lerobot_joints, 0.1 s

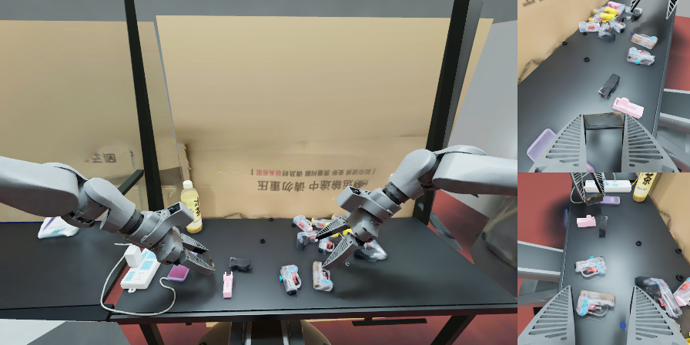R joints -14 -78 -84 -112 36 -23 58, 204 -166 103, 3 57 -82, 100 -6 0, 99. L joints -53 68 174 -120 -67 10 -17, 187 181 75, 26 -53 -81, -90 -44 0, 67. Base. Camera -243 26 589, 89 0 -46, 1 -100 1
{"right_j1.pos": -14.1, "right_j2.pos": -78.4, "right_j3.pos": -83.5, "right_j4.pos": -111.6, "right_j5.pos": 36.4, "right_j6.pos": -22.6, "right_j7.pos": 58.0, "right_grip.pos": 83, "left_j1.pos": -53.2, "left_j2.pos": 68.3, "left_j3.pos": 174.0, "left_j4.pos": -120.0, "left_j5.pos": -66.5, "left_j6.pos": 10.2, "left_j7.pos": -17.0, "left_grip.pos": 56, "forward.pos": 0.0, "left.pos": 0.0, "turn_left.pos": 0.0}

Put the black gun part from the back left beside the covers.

{"right_j1.pos": -14.1, "right_j2.pos": -78.4, "right_j3.pos": -83.5, "right_j4.pos": -111.6, "right_j5.pos": 36.4, "right_j6.pos": -22.6, "right_j7.pos": 58.0, "right_grip.pos": 84, "left_j1.pos": -51.9, "left_j2.pos": 68.6, "left_j3.pos": 174.1, "left_j4.pos": -118.7, "left_j5.pos": -64.7, "left_j6.pos": 8.2, "left_j7.pos": -18.3, "left_grip.pos": 21, "forward.pos": -0.1, "left.pos": 0.1, "turn_left.pos": 0.0}
